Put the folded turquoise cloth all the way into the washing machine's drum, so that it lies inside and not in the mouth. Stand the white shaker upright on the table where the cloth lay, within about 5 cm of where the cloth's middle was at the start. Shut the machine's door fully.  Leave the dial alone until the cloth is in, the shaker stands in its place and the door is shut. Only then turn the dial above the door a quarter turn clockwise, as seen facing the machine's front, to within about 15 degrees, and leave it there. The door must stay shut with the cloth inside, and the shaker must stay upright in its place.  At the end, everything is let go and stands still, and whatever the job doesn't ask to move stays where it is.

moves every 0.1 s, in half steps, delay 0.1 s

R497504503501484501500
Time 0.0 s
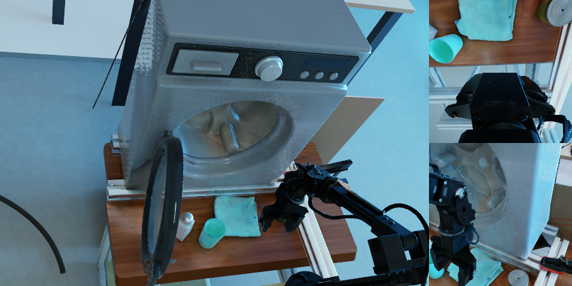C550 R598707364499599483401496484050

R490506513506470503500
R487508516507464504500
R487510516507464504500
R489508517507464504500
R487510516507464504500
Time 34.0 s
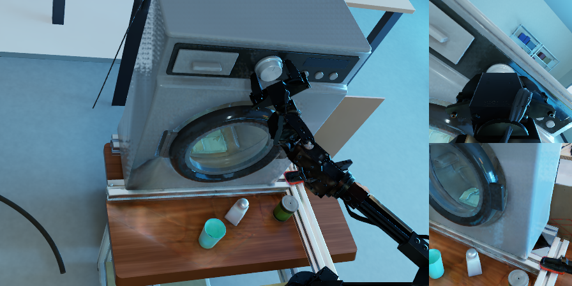C550 R564628396477501597426564481047

R500500500480500586490
R500502500477500598490
R500502500476500599490
R499502501477500598490
R500502500477500601490
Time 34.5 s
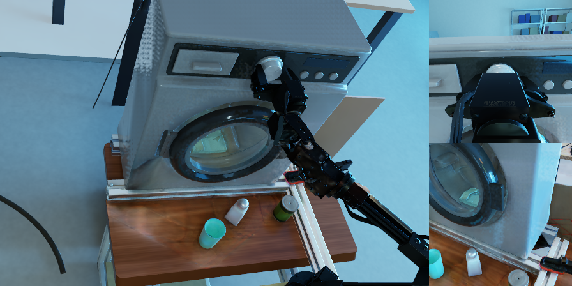C550 R564627396477501597403488477047

R501502501477500601490
R500502503477500598490
R499502501486500554490
R500502500497500511490
hold
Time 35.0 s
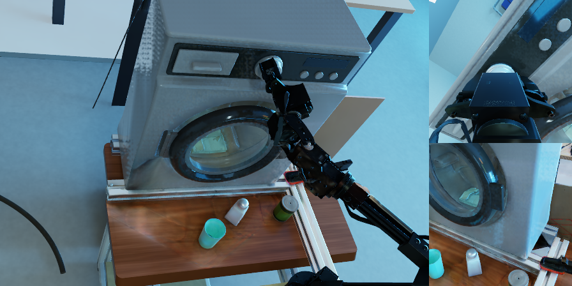C550 R565627396477500597438423486047

hold
R501502501500500497514
hold
hold
hold
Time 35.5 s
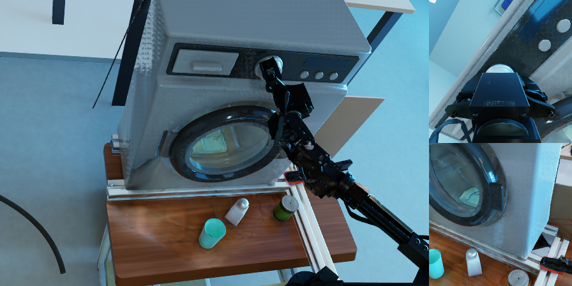C550 R565627397477500597438423486049

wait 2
R508496472
R515492448
R516488443
R536462452
R556440460
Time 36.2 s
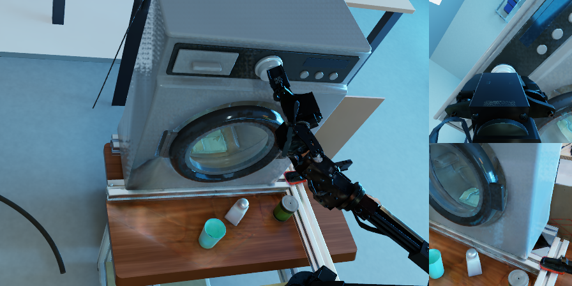C550 R568624390477499597436425484049

R545450474500502506500
R520476488501502507500
R504500496
hold
hold
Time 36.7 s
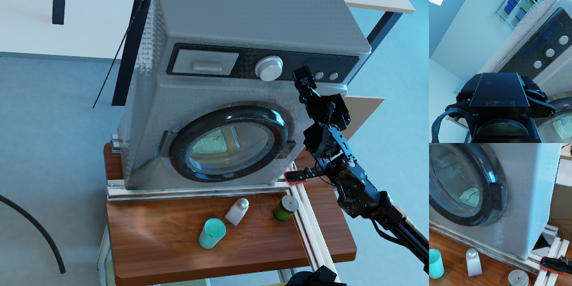C550 R574617385477498597436425484049

hold
hold
hold
hold
hold
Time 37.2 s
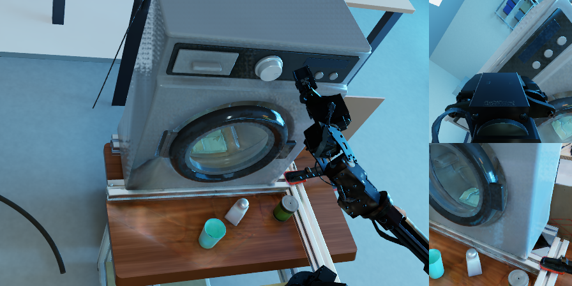C550 R574618385478499598436425485049

hold
hold
hold
hold
hold
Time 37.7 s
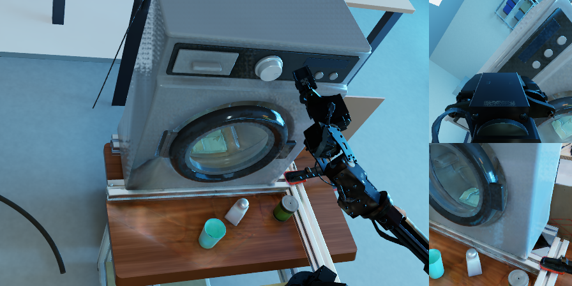C550 R574618385478499598436424485049

hold
hold
hold
hold
hold
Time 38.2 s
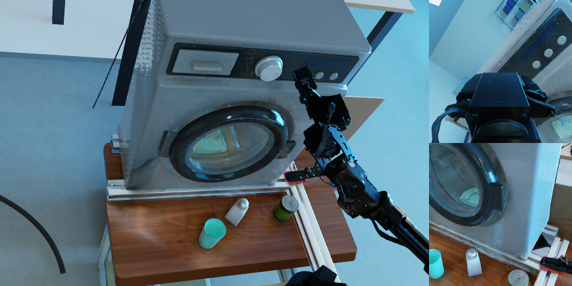C550 R574618385478499598436424485049

done
